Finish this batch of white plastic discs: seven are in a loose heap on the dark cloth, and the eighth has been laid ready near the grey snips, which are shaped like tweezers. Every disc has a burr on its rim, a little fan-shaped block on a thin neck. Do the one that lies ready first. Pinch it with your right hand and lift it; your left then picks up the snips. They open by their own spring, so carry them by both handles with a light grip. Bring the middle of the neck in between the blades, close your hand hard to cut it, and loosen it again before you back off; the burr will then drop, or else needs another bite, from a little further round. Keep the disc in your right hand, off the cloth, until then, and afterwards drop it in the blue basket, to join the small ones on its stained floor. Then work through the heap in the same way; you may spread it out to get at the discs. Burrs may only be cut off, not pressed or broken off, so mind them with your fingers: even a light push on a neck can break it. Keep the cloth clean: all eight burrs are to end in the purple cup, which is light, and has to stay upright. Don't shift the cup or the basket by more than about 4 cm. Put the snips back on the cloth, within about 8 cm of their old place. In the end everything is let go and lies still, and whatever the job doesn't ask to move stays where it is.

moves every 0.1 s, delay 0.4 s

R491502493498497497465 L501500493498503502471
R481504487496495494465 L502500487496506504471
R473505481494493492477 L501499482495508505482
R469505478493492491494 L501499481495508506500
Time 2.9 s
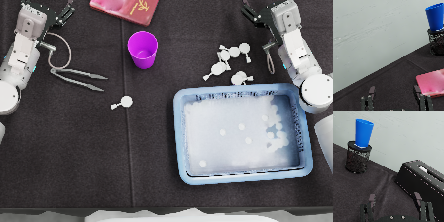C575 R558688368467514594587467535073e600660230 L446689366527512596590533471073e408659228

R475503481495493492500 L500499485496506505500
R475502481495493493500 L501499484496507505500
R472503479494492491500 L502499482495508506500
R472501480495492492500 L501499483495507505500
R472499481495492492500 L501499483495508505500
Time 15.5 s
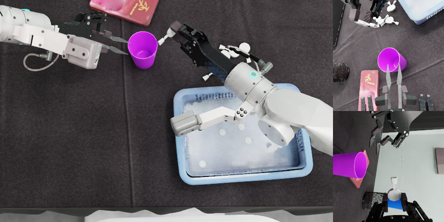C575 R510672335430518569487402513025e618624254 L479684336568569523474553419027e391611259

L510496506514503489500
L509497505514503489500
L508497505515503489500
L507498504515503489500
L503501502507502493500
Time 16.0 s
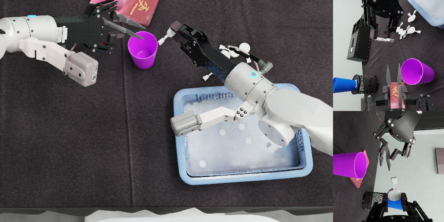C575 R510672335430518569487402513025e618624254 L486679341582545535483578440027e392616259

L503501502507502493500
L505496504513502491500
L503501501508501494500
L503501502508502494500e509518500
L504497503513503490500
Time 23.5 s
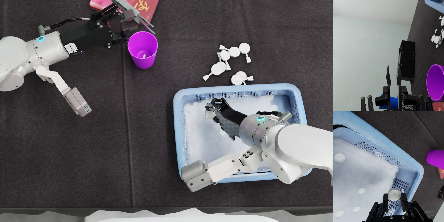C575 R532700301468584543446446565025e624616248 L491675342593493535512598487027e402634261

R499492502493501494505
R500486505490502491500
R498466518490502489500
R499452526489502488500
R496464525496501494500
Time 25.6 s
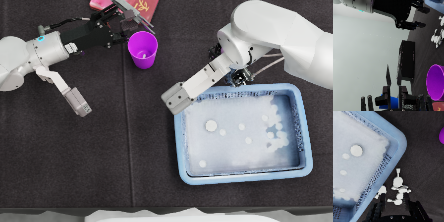C575 R537694323501599515440488579034e604606275 L491675342593493535512598487027e402634261

R501509504
R501509503499500499500e493496505
R501509503e492495506
R501506505
R501506504
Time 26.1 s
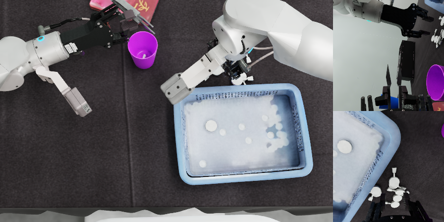C575 R537699327502599514440490579034e600605278 L491675342593493535512598487027e402634261

R500504502
R501503499
R500502499
R500502499
R500502499
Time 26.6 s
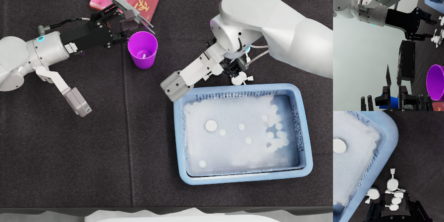C575 R537702329503599514440491579034e598605279 L491675342593493535512598487027e402634261

R500502499
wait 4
R500506501499501496500
R500512502498502493500
R499513502498501494500
R500512502499501496500
R501510501499501497500
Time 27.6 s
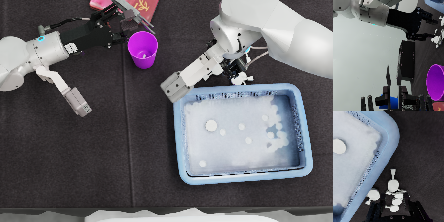C575 R537703329505599513440493580034e596605280 L491675342593493535512598487027e402634261

R501507500e489495506
R501506500e492494504
R502504504
R501506502
R501506500
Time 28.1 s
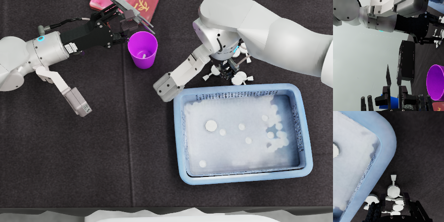C575 R537709329512599510441499581034e590607283 L491675342593493535512598487027e402634261

R501503500
hold
hold
hold
hold
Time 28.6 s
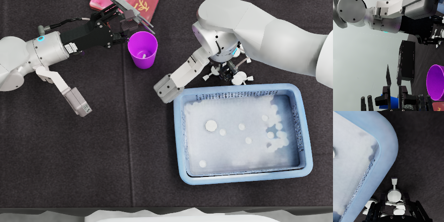C575 R538711330512599510441499581034e588607284 L491675342593493535512598487027e402634261

R500500500500500499485
R500500500500500499485
R500500500500500499491
R501500500500500500495
R501500500500500500495
R500500500500500500495
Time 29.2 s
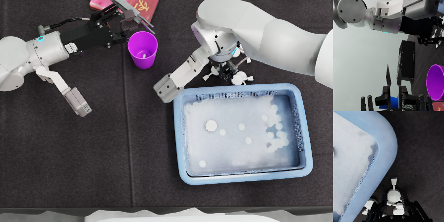C575 R537711330513599511441499581025e588606284 L491675342593493535512598487027e402634261

R499496499500500500505
R499491499
R496475501506499506500
R492461503512498512500
R490454504514497514500
R487455503514496514500
R484458504514496514500
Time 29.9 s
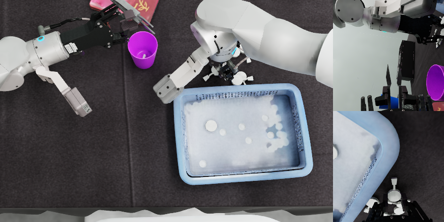C575 R537707329510599513440495580025e592605282 L491675342593493535512598487027e402634261

R483460504514497514500
R480467505514497514500
R478473505514497514500
R478482503513497514500
R478489503513497514500
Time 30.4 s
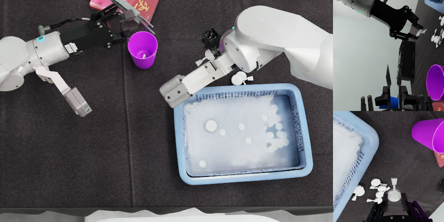C575 R529686331484591537441461571025e607600272 L491675342593493535512598487027e402634261

R480494502512496513500
R482496500512496513500
R485496500512497514500
R488498499511497513500
R494501498506498507500
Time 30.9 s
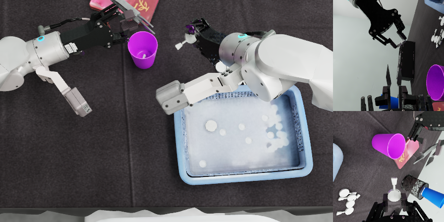C575 R517676334459572556451431553025e614604265 L491675342593493535512598487027e402634261

R496503498506498508500
R493498501510497511500
R497504499506499507500
R497503499507498507500
R494499501510497511500
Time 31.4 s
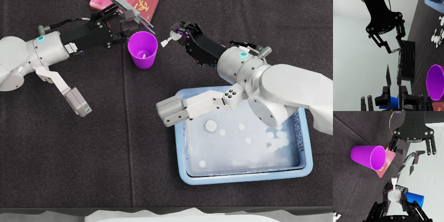C575 R511673335443549566465413535025e617611261 L491675342593493535512598487027e402634261

R497504499506498508500
R497504499506498507500
R494499500510498510500
R497503499505499506500
R499506498
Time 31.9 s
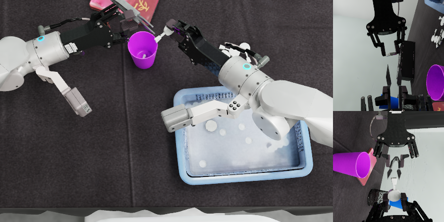C575 R509672336434529569479404520025e617617259 L491675342593493535512598487027e402634261

hold
hold
hold
hold
hold
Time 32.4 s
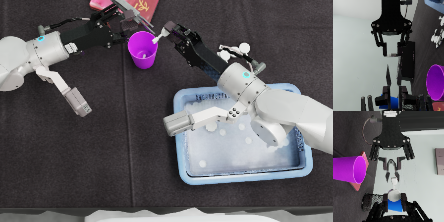C575 R507673336430518569487402512025e615621260 L491675342593493535512598487027e402634261

hold
R497501504
R495502508
R492502510
R491502509
R492501508
R494501507
R495501506
R494501505
R494501505
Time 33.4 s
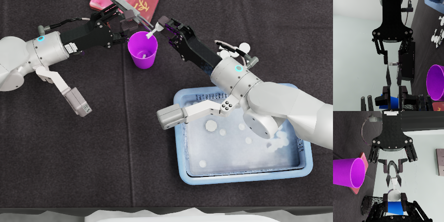C575 R504674340430518569488402512025e612622263 L491675342593493535512598487027e402634261

R495501505
R498501503
hold
hold
hold
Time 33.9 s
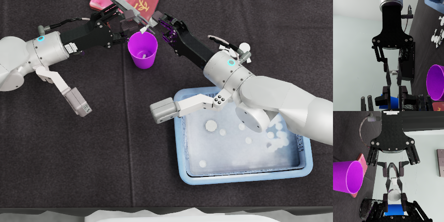C575 R501674342430517569488402512025e610623265 L491675342593493535512598487027e402634261

L500500500500500500480
L500500500500500500480
L500500500500500500488
L500500500500500500491
L500500500500500500491
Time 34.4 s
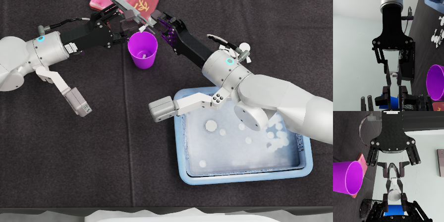C575 R501674343430517569487402512025e610623265 L491675342593493535512598487019e402634261

L500499500500500500491
L500499500500500500514
L500500500500500500509
L500500500500500500505
hold
hold
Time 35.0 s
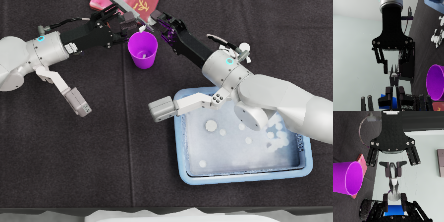C575 R501674342430517569488402512025e610623265 L491675342593493535512598487019e402634261

hold
hold
hold
hold
hold
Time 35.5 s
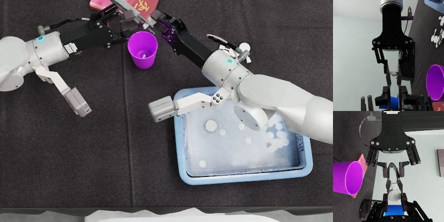C575 R501674343430517569487402512025e610623265 L491675342593493535512598487026e401634261

hold
R509497491
R519495481
R524500475494502497500
R525505474488505494500
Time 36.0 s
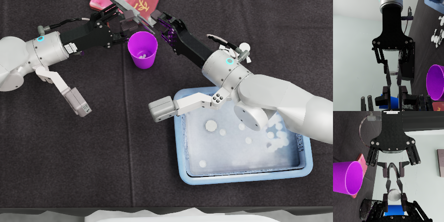C575 R501674343430517569487402512025e611623264 L491675342593493535512598487026e401634261

R515501482492503496500
R513503482492503496500
R518511478489505494500
R513507482492503496500
R513509482492503496500
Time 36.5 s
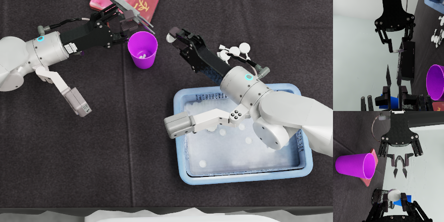C575 R511675332435529570483404524025e618618257 L491675342593493535512598487026e401634261

R518513478489505495500
R513510482491503496500
R513509483491503496500
R518513478488505495500
R513510482492504496500
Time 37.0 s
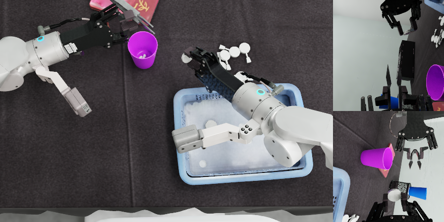C575 R520682322444548568476413543025e623614250 L491675342593493535512598487026e401634261

R513510483492503496500
R517515478488504494500
R513510484491504496500
R511511485491504496500
R516518480487505494500
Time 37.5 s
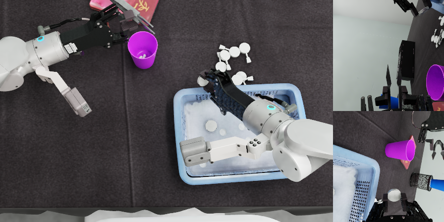C575 R528688313453564561473424558025e626612246 L491675342593493535512598487026e401634261

R509511487492503496500
R508512489493503496500
R511519484488504494500e498506504
R512521483487505494500e497507506
R510520486488505495500
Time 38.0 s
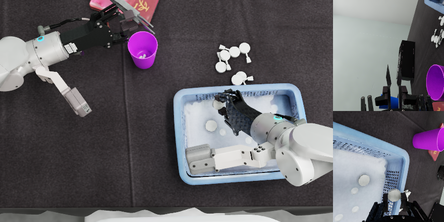C575 R536695305465578551472439574025e626611244 L491675342593493535512598487026e401634261

R505511492492503496514
R500501499496501498509
R499491503493502497505
R500485505489505494500
R499465519488505493500
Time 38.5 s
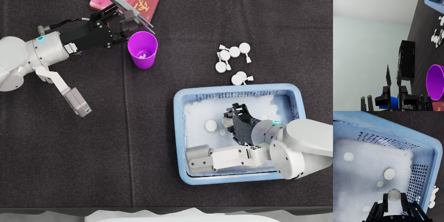C575 R542705297478590536473458587028e625612248 L491675342593493535512598487026e401634261

R500451528487505493500
R500464527496503496500
R498485516
R499498501
hold
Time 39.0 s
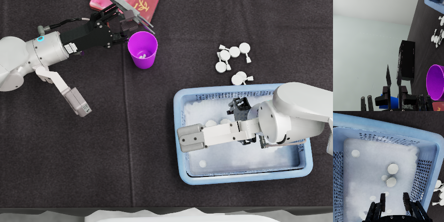C575 R543695299491598515477484596034e621609256 L491675342593493535512598487026e401634261

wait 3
R503500514498500500500
R505500528497500499500
R507499538497500498500
R506501538496500498500
R507502538497501497500
R505501523
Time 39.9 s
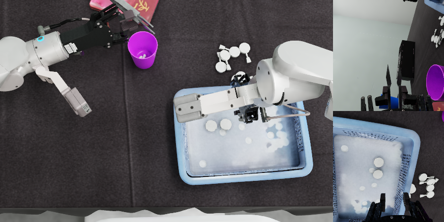C575 R543691308492599514477485596034e616605263 L491675342593493535512598487026e401634261

R504506522498500499500
R505512528496499498500
R506514531496500498500
R504510520
R504512515498500499500
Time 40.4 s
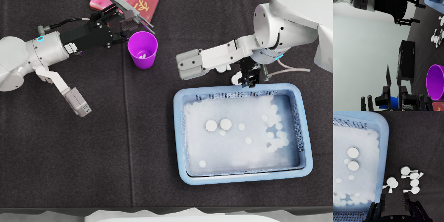C575 R546692323495600508476491597034e609603271 L491675342593493535512598487026e401634261

R503514514497500499500e484500512
R503514513497500498500e484499512
R503509513
R501507510
R502508506
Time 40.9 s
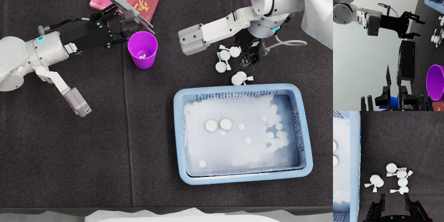C575 R547698334497600503476497597034e602605277 L491675342593493535512598487026e401634261

R502507505498500500500
R501506505e490497506
R501506505e490496506
R503504507500500498500
R501503506
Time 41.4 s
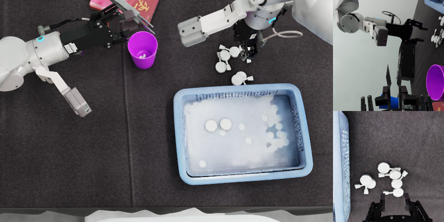C575 R548701339499600501475499597034e596605280 L491675342593493535512598487026e401634261

R499502502
hold
hold
hold
hold
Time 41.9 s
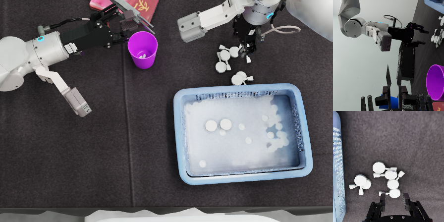C575 R548703341500600500475500597034e593605282 L491675342593493535512598487026e401634261

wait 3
R500506500
R500512501
R500514500
R500512500500499500500
R500510500
R500508500
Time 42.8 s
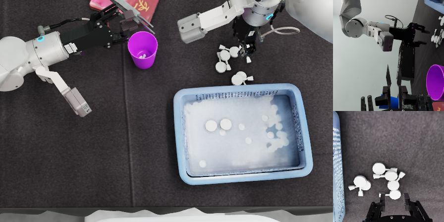C575 R549706341500600500476500597034e593606282 L491675342593493535512598487026e401634261

R500507500
R500507500
R499507500
R499506501
R500503501
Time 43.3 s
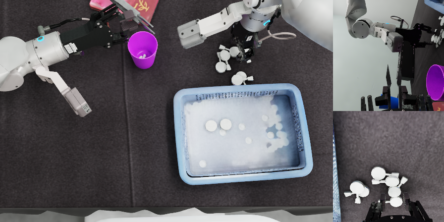C575 R549711341500600500475500597034e592608283 L491675342593493535512598487026e401634261

hold
hold
hold
R500501500500500500485
R500501500500500500485
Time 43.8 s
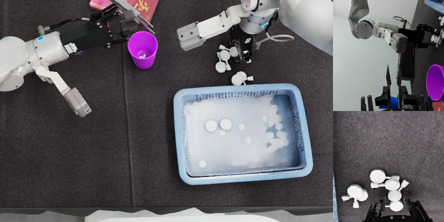C575 R549713341500600500475500597034e591610283 L491675342593493535512598487026e401634261

R500500500500500500491
R500500500500500500495
R500500500500500500495
R500500500500500500495
R500495500500500500505
R500491500
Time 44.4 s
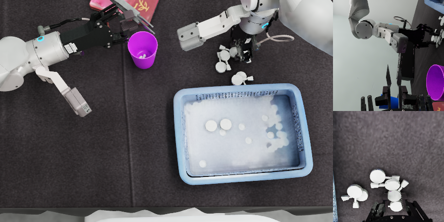C575 R549713341500600500475500597025e592609282 L491675342593493535512598487026e401634261

R496474501507496503500
R492461501514493505500
R487454500517492507500
R483455499517491507500
R479457498517491507500
R477459498517492507500
R473465496517492507500
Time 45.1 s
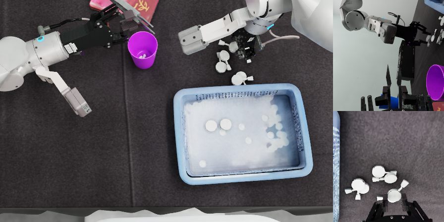C575 R545701341493599515467483593025e600604277 L491675342593493535512598487026e401634261

R470471496517491506500
R468480494517491506500
R468485494517491507500
R471492492515491506500
R474495493515492506500
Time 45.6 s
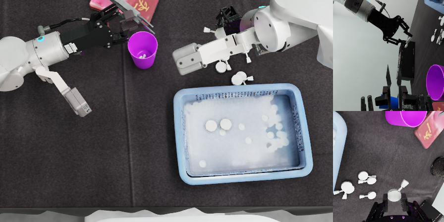C575 R533683339477588542457452576025e611600269 L491675342593493535512598487026e401634261

R478497493515492506500e505517493
R482499493515492506500
R485499495515492506500
R488501494514492506500
R495503495508495503500
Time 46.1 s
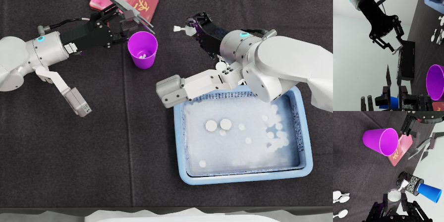C575 R518676338459567562454426549025e614604266 L491675342593493535512598487026e401634261

R497503497508495503500
R493498500512494505500
R497503498508496503500
R497503498509495503500
R495499499513493504500
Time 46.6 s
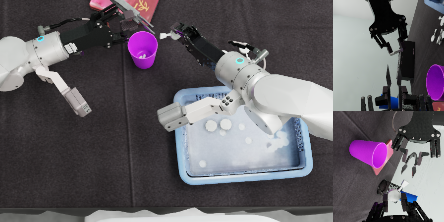C575 R511674336444545569457413523025e615610263 L491675342593493535512598487026e401634261

R498503499508496503500
R497503499508496503500
R494499499512494504500
R497503499507496502500
R500504499
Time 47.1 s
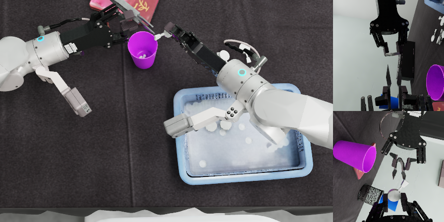C575 R509674336435528570462407502025e615614262 L491675342593493535512598487026e401634261

hold
hold
hold
R498502505
R496504509
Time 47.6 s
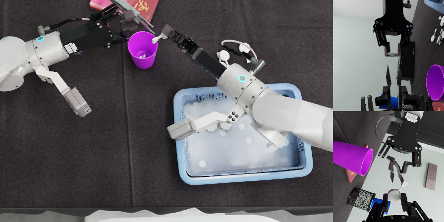C575 R507673335430518569466406490025e614617263 L491675342593493535512598487026e401634261

R493503511
R491501510
R491500509
R493500507
R494501507
R495501506
R495500506
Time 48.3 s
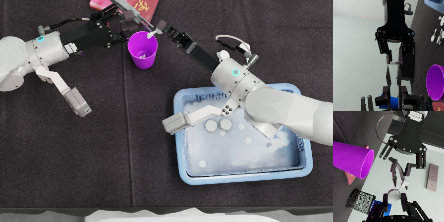C575 R504675339430518569466406489025e611619266 L491675342593493535512598487026e401634261

R495500506
R496500504
R498500502
hold
R500499502
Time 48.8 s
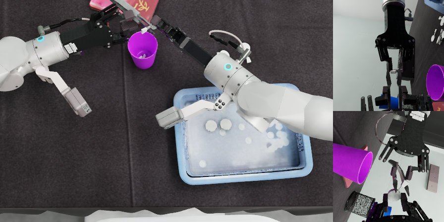C575 R501676342430518569466406489025e609620268 L491675342593493535512598487026e401634261

R500499502
hold
hold
hold
L500500500500500500480
L500500500500500500480
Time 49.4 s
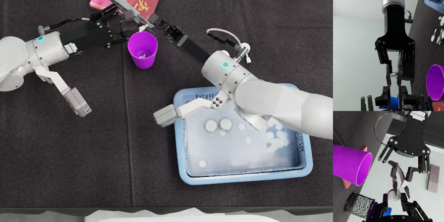C575 R501676343430518569466406490025e608620269 L491675342593493535512598487026e401634261

L500500500500500500488
L500499500500500500490
L500499500500500500490
L500499500500500500490
L501499500500500500514
L501500500500500500508
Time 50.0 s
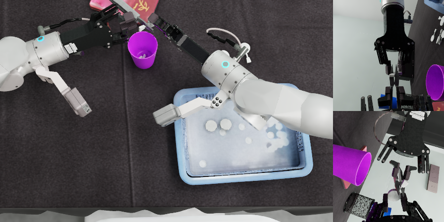C575 R500676343430518569466406489025e608620269 L491675342593493535512598487017e401634261

hold
hold
hold
hold
hold
hold
